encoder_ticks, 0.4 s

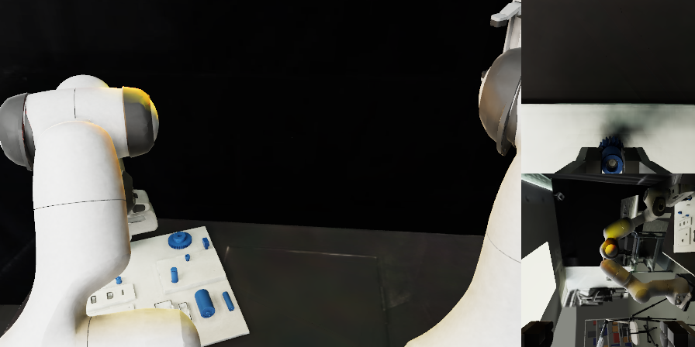R joints 7 6 -44 -95 67 32 17, 401 -310 615, -40 91 -10, 4 -10 -99, 78. L joints 14 39 3 -113 -3 152 42, 575 426 33, -1 0 -100, 38 -93 -1, 14. Camera -387 31 880, 84 3 -54, 4 -100 0
2129,2112,1548,966,2813,2416,2246,78,2212,2491,2079,759,2010,3776,2527,14

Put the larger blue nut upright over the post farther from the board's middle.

2129,2112,1548,966,2813,2416,2246,78,2212,2491,2079,759,2010,3778,2527,50
